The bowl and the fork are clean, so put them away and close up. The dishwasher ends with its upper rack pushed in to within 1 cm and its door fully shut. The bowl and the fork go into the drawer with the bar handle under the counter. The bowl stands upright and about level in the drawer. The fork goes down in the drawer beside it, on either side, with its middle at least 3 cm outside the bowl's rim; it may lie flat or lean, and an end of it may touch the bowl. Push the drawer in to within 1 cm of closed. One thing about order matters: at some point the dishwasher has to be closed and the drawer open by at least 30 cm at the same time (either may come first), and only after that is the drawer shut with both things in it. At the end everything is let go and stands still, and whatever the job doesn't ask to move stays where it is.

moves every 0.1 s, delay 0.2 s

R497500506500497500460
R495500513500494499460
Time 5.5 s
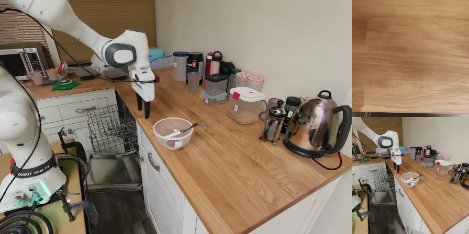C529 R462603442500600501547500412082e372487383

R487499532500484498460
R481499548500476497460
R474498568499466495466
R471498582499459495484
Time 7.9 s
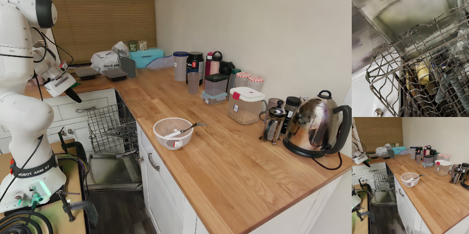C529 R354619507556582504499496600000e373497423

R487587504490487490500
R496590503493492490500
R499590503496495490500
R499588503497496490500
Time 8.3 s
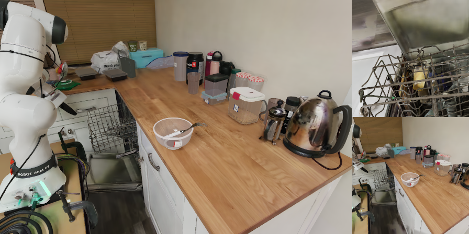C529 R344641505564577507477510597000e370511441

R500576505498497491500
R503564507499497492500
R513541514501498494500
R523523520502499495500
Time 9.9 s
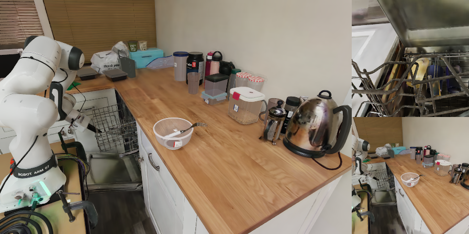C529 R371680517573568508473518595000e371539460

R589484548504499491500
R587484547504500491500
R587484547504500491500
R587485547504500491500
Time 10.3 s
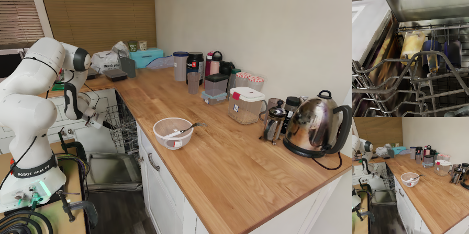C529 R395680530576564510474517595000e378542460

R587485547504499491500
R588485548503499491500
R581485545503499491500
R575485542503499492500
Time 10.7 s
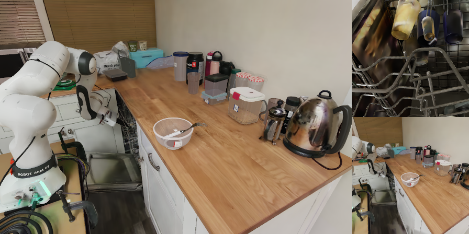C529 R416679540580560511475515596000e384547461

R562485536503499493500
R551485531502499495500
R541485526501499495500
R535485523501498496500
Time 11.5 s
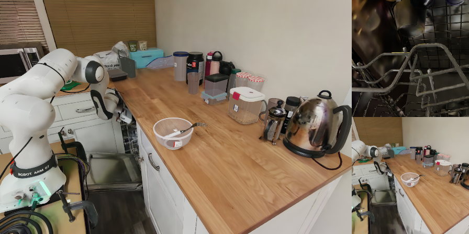C529 R438680551583555511477515596000e390557462

R517484514501498497500
R517484514501498497500
R516484514502498497500
R513484512502499497500
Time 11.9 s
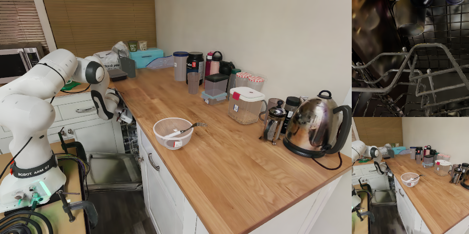C529 R439680551582555511477515596000e390557462

R509484510502499497500
R504484507501500497500
R504484507501500497500
R504484507501500497500
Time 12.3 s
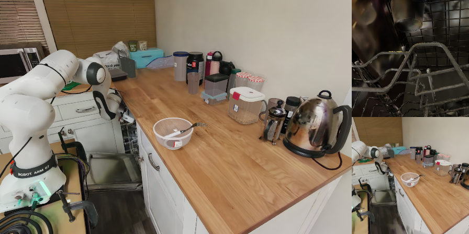C529 R442680553582555513475515596000e391558462

R504484507501500497500
R504484507501500497500
R504484507502500497500
R504484507502500497500
R504484507502500497500
R504484507502500497500
R504484507502500497500
R501490505502500497500
R499495502502500497500
R496502500502500497500
R493510497502500497500
R485510492502501498500
R476511488502502498500
R454508478
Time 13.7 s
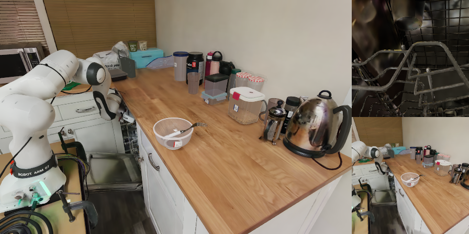C529 R442680553583554514474516595000e391559462

R433505469
R410504456
R394504442499502502500
R388505431497503505500
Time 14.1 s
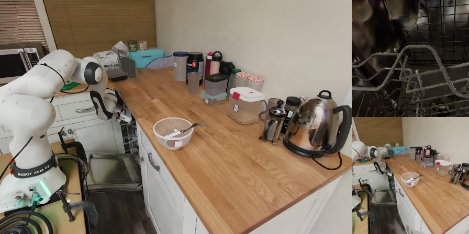C529 R435678554585551516474514596000e387557463

R389505425496503506500
R394506423495503508500
R398507422494503509500
R400509421493504510500
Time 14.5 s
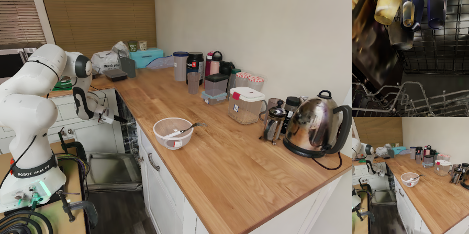C529 R405675546584552517473513595000e375550463

R402510421493504511500
R402511421492504511500
R403512421492503511500
R404514420492503510500
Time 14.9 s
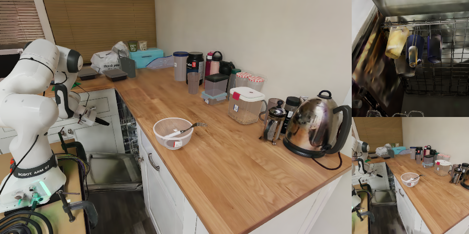C529 R376675534579560516471513595000e366543461

R405515420492503510500
R406518419492503509500
R408521419492503509500
R409526419492504508500
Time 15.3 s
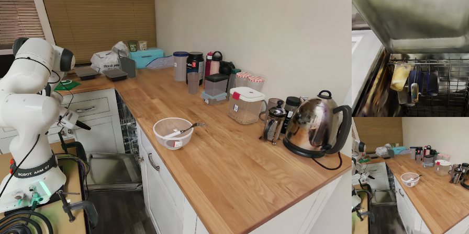C529 R347676522571569514468514594000e358541459

R410532418492504508500
R410537419492504507500
R410540420491504507500
R410542421491505506500
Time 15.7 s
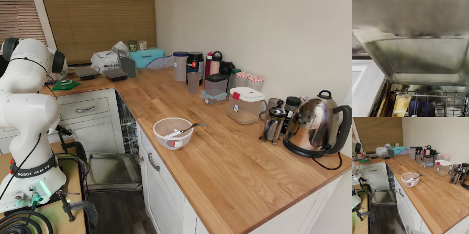C529 R320679508564576512465514593000e349542457

R411543421491505506500
R414542423491505506500
R416541423491505505500
R428537428492505504500
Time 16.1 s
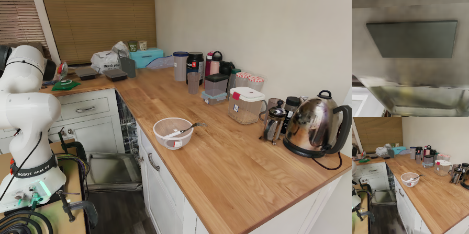C529 R293687494557581511463514592000e337551455

R439534433492506503500
R457529441492506502500
R471524448492506501500
R485519454493506500500
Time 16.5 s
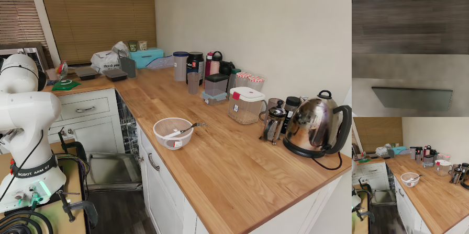C529 R271694484552585509461514591000e326560451

R494515458493506499500
R498513458493505498500
R499512458493505498500
R499512457493505498500
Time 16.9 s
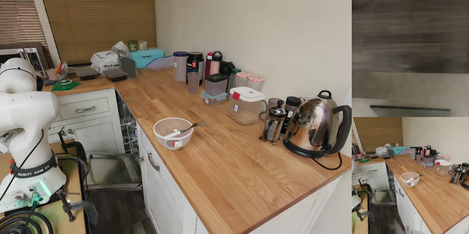C529 R266696482551586509462513591000e322565449

R499512456493504498500
R499511463494503499500
R500507475497502499500
R502503487
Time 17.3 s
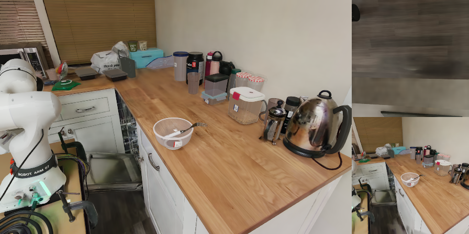C529 R266697478551586504464517592000e322566449

R503498497
R503496501
R502496503
R502496503
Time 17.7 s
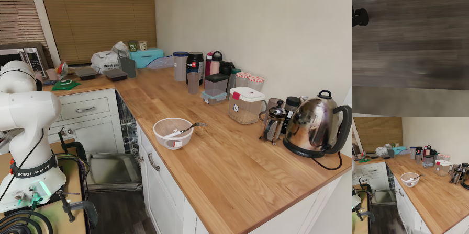C529 R265700471553585501466520592000e321567448

R502496502
R502496501
R501497500
hold
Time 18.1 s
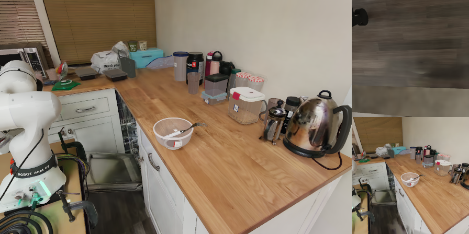C529 R265700472552585501466520592000e321567448

hold
hold
hold
hold
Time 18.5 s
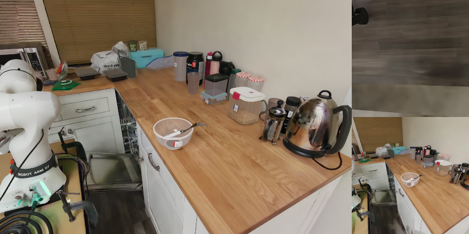C529 R266699472553585501466520592000e321566448

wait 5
R499509500
R498517500
R496538499
R494559498
R492579498
R489591499
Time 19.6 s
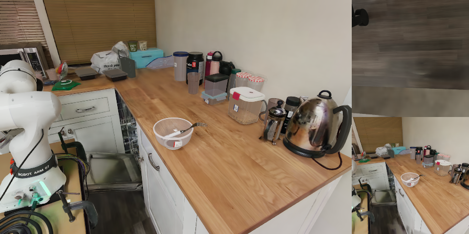C529 R266702471552586501466520592000e321569448

R495589504
R502583510
R513568517e485566457
R520555523
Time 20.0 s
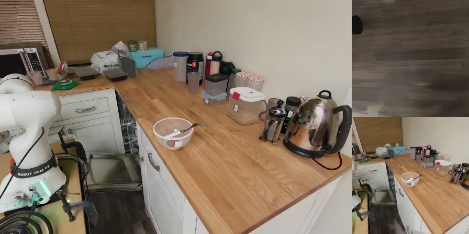C529 R266724469552586499468520593000e317586442

R522535528502496499500
R521520528503494499500
R519508522502494500500
R520503517500495500500
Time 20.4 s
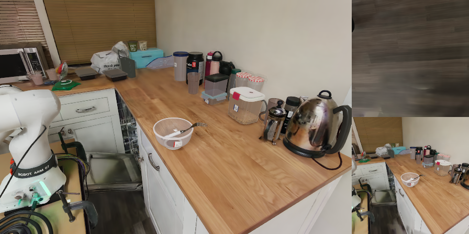C529 R274740473552585498470521593000e314598434

R522496513499496499500
R524488512499496498500
R523474512500495496500
R529461514501495493500e492451511
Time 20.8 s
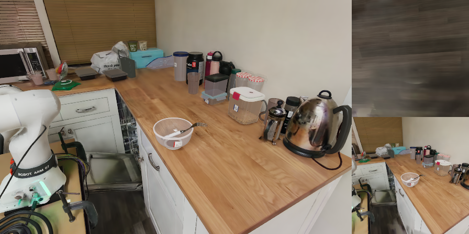C529 R279742478552586500470519594000e315599435

R539445520503495489500e492438512
R548432526505496486500
R557420531506497484500
R562411534507498483500
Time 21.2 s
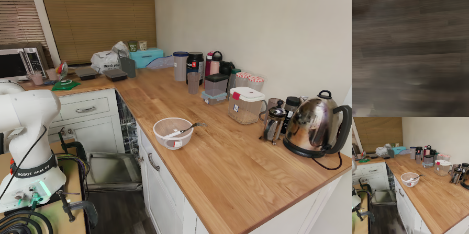C529 R280737478550586500468519593000e314589438

R568407537507498483500
R572406539507498484500
R575408541507498486500
R576410542507498488500
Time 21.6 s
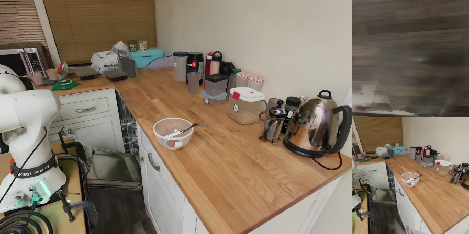C529 R289719483557582502469519593000e314571441

R579413543506497489500
R581416544506497489500
R583421545505497490500
R584424546504497490500
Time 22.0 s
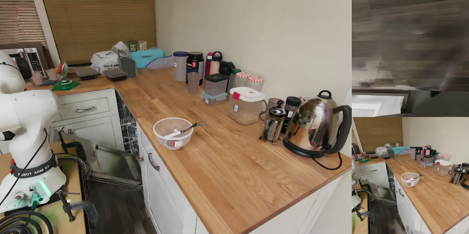C529 R303699489562579504471518594000e318551443

R586428546503496490500
R586431545503496491500
R586434545502496491500
R586437545502496492500
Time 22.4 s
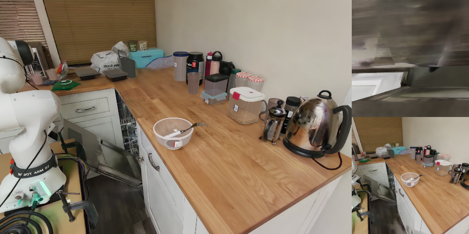C529 R320681498565576506472516595000e326536443

R588438546502495491500e541462498
R591440548502495491500e542465498
R594443549501495492500
R595445550501496492500
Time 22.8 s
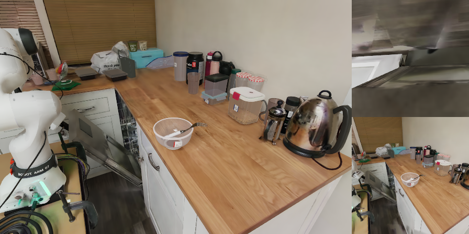C529 R337669507566575507473515595000e335525442

R597449551501496492500
R596452551501496492500
R596458551501495492500
R595462551501495492500
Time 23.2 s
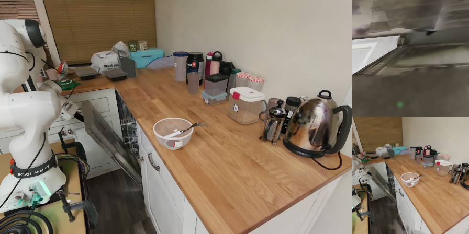C529 R355659516567574507473515595000e345519442

R594467551501495492500
R594470551500496492500
R588473550500496492500
R583476549500496492500
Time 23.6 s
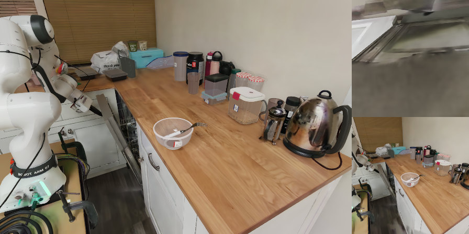C529 R379650528568573509473514595000e354516443

R572481544500496492500
R563484542500495492500e520516515
R554488539500495492500e516517516
R548490538500495492500
